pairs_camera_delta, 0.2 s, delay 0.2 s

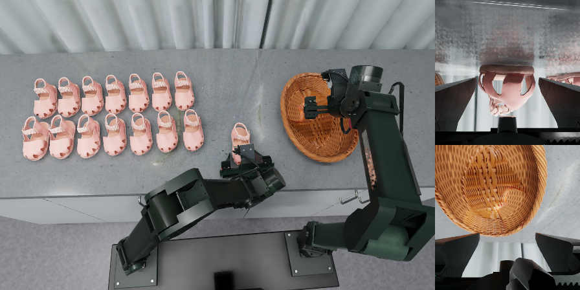R 312 -113 752, -4 -17 99, -100 7 -3, 83. L 85 34 865, -10 -58 81, -99 12 -3, 83. Camera 823, 0 -41 -91

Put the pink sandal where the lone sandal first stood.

R: position x=+0 y=+0 z=+0 rotation rx=-0.1 ry=+0.0 rz=+0.0 grip=+1 | L: position x=+2 y=+1 z=-1 rotation rx=-0.3 ry=+0.6 rz=+0.0 grip=+1
